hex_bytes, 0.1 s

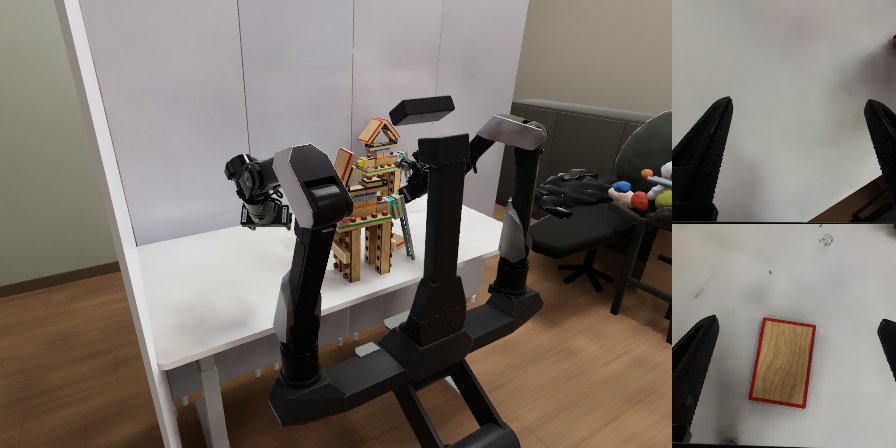R 186 470 1225, -63 60 48, 61 0 80, 94. L -161 423 922, 2 71 70, 100 0 -3, 82. Camera 613, 0 41 91, 100 0 0

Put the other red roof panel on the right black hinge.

7E28018267CB81D81F06680080080080080080026F
